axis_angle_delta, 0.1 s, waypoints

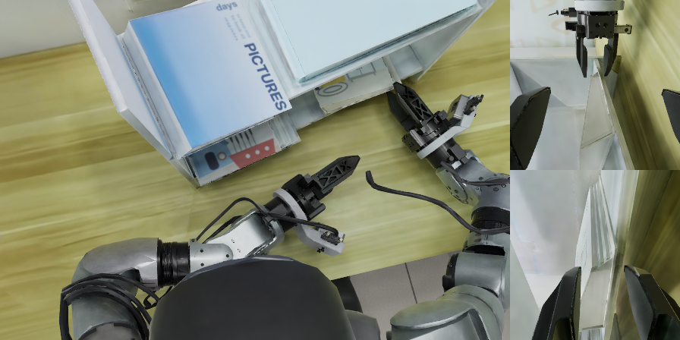R 316 -261 70, 91 41 -2, -2 0 -100, 31. L 209 -148 89, 41 -89 -18, -8 16 -98, 82. Camera 119 0 712, 18 -4 -98, -19 -98 0

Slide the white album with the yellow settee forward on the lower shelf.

right position: 0.1 0.5 0.1; rotation: 0.11 -0.26 0.96 1.3; gripper: 3.1
left position: 0.0 0.1 -0.1; rotation: 0.69 -0.41 0.60 0.2
